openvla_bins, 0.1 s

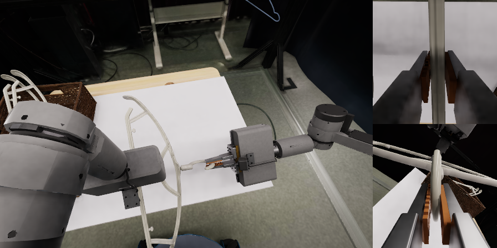R 59 96 428, -98 18 -11, -17 -98 -13, 6. L -110 132 406, -1 44 90, -98 19 -11, 10. Base. Camera 586, -1 -52 -86

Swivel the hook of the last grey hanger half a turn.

128 128 128 167 122 132 0 128 128 128 128 128 128 0 128 128 128
